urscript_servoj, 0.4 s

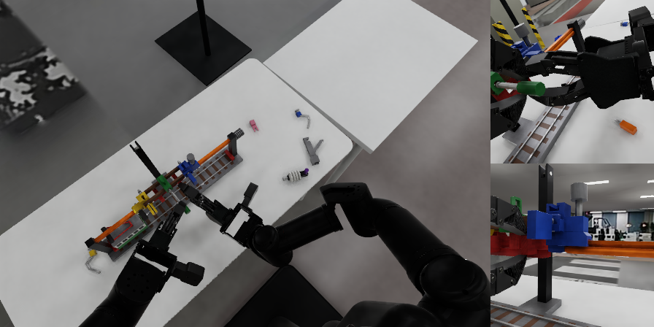R joints 144 -152 -95 -88 -156 -52 33, 597 -56 141, 98 21 -2, -2 -1 -100, 27. L joints -105 26 -144 -102 -7 12 9, 539 -11 179, 46 -65 -60, 2 69 -73, 17. Camera 242 6 1053, 28 -27 -92, -69 -72 0
servoj([2.5209, -2.6608, -1.6608, -1.5361, -2.7226, -0.8997, 0.5675]) # right
rq_move(174) # right
servoj([-1.8270, 0.4482, -2.5213, -1.7821, -0.1170, 0.2145, 0.1640]) # left
rq_move(205) # left

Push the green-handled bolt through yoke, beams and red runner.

servoj([2.5139, -2.6494, -1.6583, -1.5551, -2.7223, -0.8983, 0.5517]) # right
rq_move(255) # right
rq_move(255) # left
